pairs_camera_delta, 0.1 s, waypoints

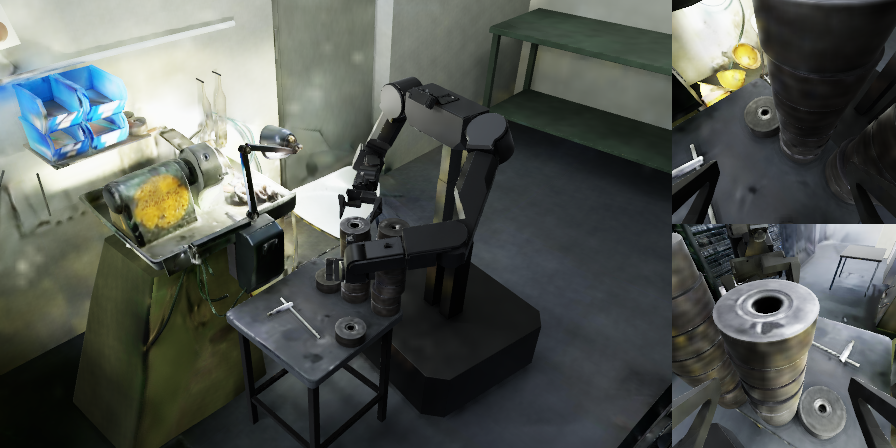R 65 -21 1927, -25 81 -53, -96 -14 24, 100. L 38 131 1806, -8 -3 100, 100 -2 8, 99. Camera 1332, 0 -83 -56

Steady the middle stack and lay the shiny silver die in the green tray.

R: position x=+12 y=-9 z=-21 rotation rx=-2.3 ry=-1.5 rz=-0.1 | L: position x=+2 y=-29 z=+12 rotation rx=+2.5 ry=+8.8 rz=+2.3
